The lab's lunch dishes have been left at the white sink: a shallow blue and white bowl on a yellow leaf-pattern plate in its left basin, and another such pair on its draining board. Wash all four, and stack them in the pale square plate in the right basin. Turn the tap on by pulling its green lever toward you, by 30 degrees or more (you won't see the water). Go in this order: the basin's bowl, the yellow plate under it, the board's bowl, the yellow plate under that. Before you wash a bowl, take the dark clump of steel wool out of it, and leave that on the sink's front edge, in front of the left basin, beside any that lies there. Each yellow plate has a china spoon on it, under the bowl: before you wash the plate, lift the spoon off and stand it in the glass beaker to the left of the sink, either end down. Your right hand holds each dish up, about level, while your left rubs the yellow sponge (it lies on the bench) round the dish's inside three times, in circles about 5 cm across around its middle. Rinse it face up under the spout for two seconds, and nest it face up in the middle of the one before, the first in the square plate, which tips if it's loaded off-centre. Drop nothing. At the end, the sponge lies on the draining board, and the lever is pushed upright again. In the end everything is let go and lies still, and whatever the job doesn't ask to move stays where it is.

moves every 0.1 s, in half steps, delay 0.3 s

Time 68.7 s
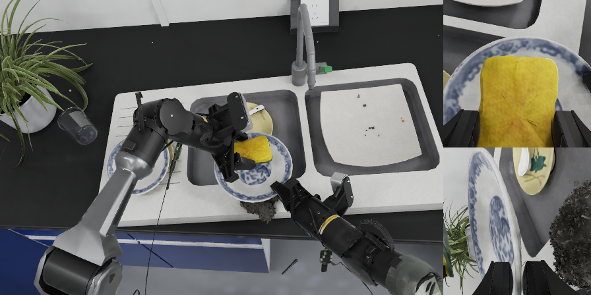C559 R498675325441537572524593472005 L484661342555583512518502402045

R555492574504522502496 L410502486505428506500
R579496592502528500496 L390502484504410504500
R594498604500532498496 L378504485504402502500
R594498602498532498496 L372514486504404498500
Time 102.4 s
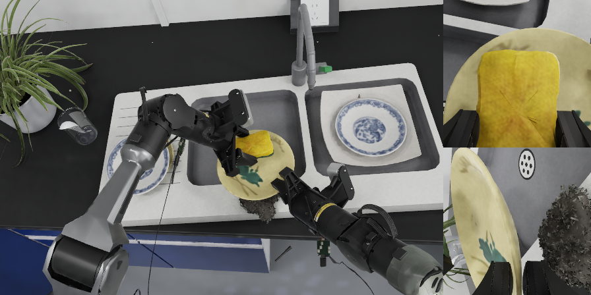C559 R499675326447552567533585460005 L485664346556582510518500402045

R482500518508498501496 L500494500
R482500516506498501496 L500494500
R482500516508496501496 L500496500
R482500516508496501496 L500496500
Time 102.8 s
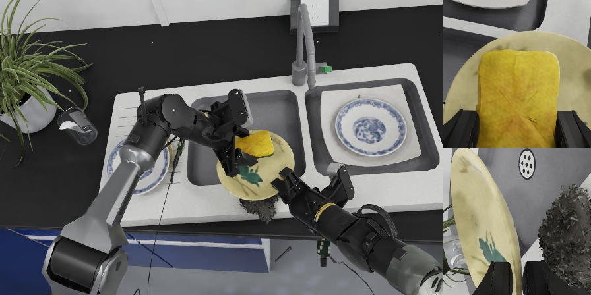C559 R499675326447552567533585460005 L485663346557582510518500402045

R482500516508498501496 L498496500
R482500516508498501496 L498496500
R482500518508498501496
R482500516506498503496
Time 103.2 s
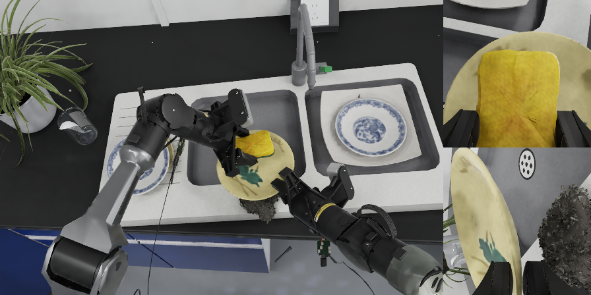C559 R499675326447552567534585460005 L485663345557582510518500402045

R482500516508496501496
R482500516508496501496
R482500516508496501496
R482500516508498501496
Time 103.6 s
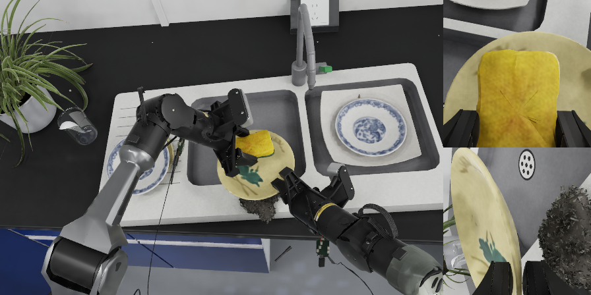C559 R499675326447552567533585460005 L485663345557582510518500402045

R482500518506498503496
R482500518508496501496
R482500516508498501496
R482500518508498501496
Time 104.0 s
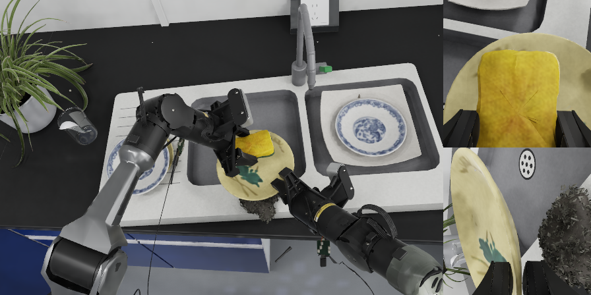C559 R499675326447552567533585460005 L485663345557582510518500402045

R482500518508498501496
R482500516508498501496
R482500516508496501496
R482500516508496501496
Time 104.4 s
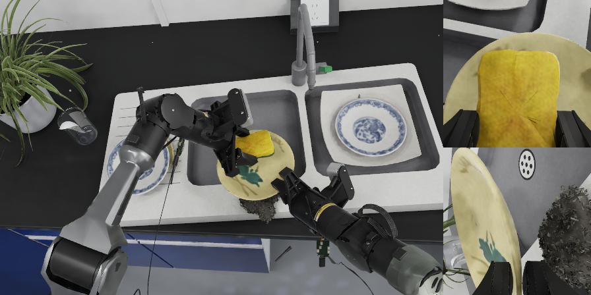C559 R499675326447552567533585460005 L485663345557582510518500402045

R482500516506496503496
R482500516508498501496
R482500518506498501496
R484500518508498501496
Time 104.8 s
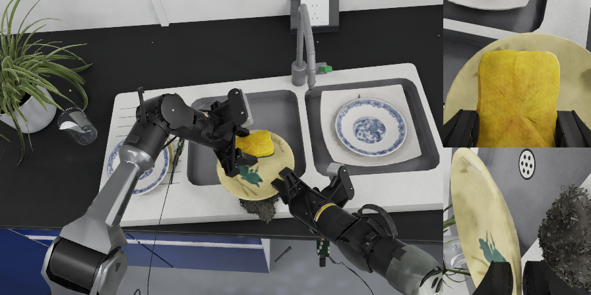C559 R499675326447552567533585460005 L485663345557582510518500402045

R482500516508498501496
R482500516508496501496
R482500516508496501496 L499506494502498502500
R482500516508498501496 L501512488
